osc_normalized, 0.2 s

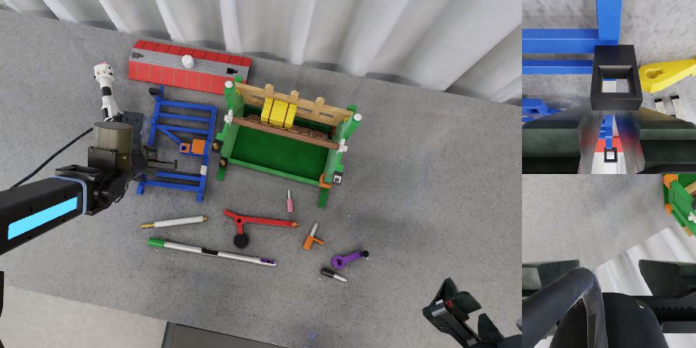R 290 -314 257, 65 -13 -75, 50 81 29, 77. L 469 264 24, 48 4 -88, -6 100 1, 10. Camera 311 -16 768, 21 3 -98, 18 -98 1

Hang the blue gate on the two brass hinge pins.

[0.000, 0.000, 0.000, 0.000, 0.000, 0.000, -0.83, -0.011, 0.019, 0.222, 0.024, 0.009, 0.020, 1.00]
